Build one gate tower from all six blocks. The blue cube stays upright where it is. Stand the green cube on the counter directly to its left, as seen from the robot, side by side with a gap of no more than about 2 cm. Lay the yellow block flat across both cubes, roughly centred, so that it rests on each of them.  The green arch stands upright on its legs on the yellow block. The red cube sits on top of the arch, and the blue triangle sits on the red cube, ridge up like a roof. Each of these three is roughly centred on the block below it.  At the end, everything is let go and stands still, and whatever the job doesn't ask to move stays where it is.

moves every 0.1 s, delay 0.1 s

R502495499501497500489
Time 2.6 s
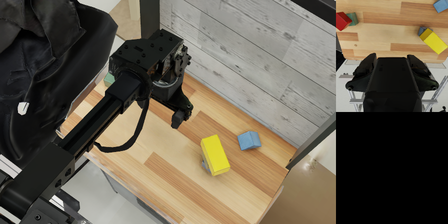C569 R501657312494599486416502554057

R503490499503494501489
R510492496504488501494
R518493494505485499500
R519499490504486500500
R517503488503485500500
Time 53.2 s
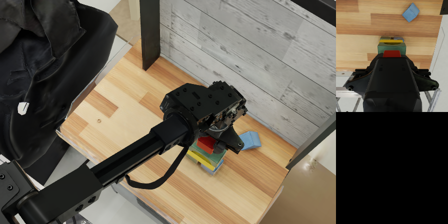C569 R520661302498600499418499557029

hold
R499506502500499500490
R497512505500498501490
R497513503
R498511501
R498508501
R498506501
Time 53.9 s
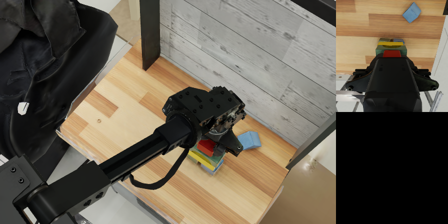C569 R520666302498600499418499557029

R499503502500499500514
R498501501500499500514
R498501501500499500512
R499501501
R499500502
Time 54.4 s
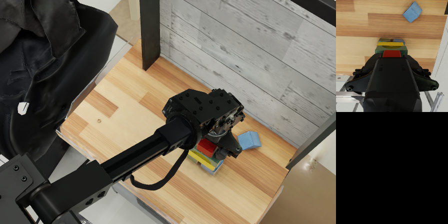C569 R520667302498600499418499557042

hold
hold
R500492502
R501485502501499500500
R501475501
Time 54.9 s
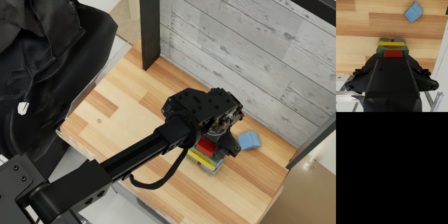C569 R520667302497600498417499556042

R501467503
R507461503502509498500
R513461501502517498500
R521484505502518498500
R527507508502516498500
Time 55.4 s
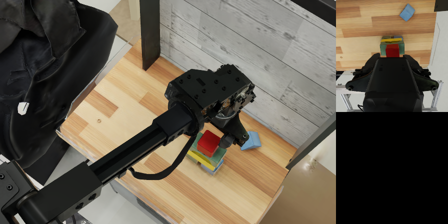C569 R522653304497600499425499566042

R522513507500512500500
R520519507500513500500
R523522508501515499500
R517518504500511500500
R516519503500512500500
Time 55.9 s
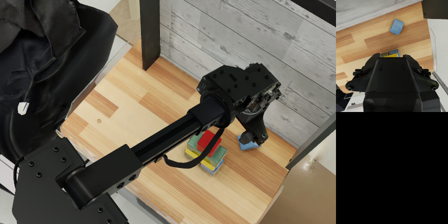C569 R531661307498600500443499582042

R520524506501515499500
R516519504500511500500
R513520502500511500500
R513521504501513499500
R511522502500511500500
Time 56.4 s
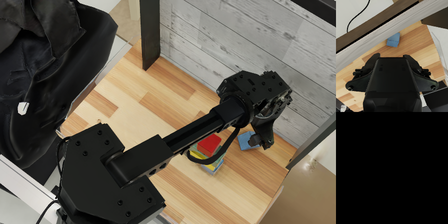C569 R538672310498600500462499592042

R507518501500509500500
R504515499500508500500
R503512498500506500500
R502510498500505500500
R503508498500505500500
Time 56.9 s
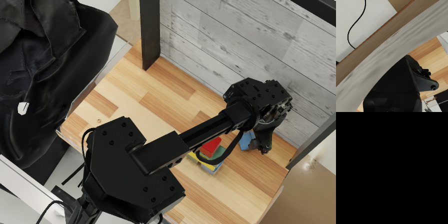C569 R540680311498600500474499597042

R501507498500504501500
R502507498
R501507498
R501508498
R501506498
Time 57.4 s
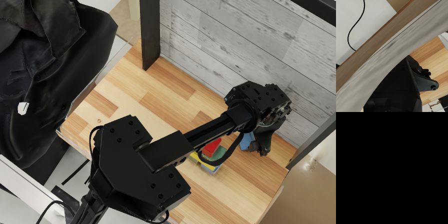C569 R540683311498600500477499597042

R500503498
hold
hold
hold
hold
hold
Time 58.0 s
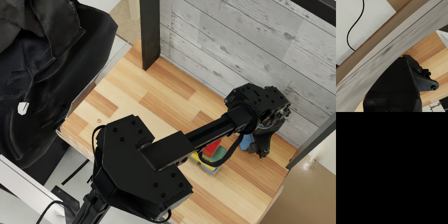C569 R540684310498600500477499597042

hold
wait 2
R500506500500501500500
R500513500
R500513499
R500510499
